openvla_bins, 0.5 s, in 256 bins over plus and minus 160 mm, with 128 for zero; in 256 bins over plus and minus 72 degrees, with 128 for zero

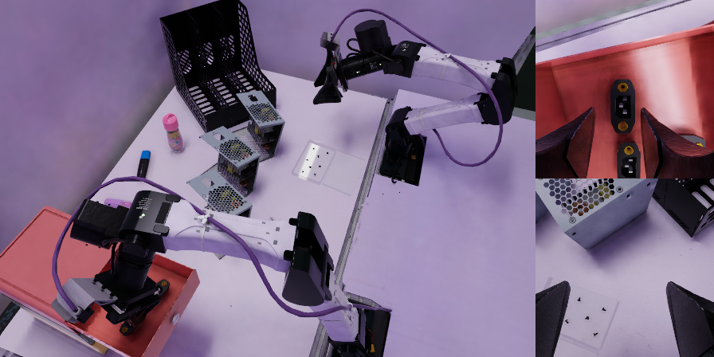R 137 -247 1133, -91 21 35, 11 -70 70, 82. L -251 246 720, -39 88 27, -80 -47 37, 38. Camera 942, 0 -60 -80

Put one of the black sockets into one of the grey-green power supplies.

128 128 128 128 128 128 255 127 135 138 128 128 128 118
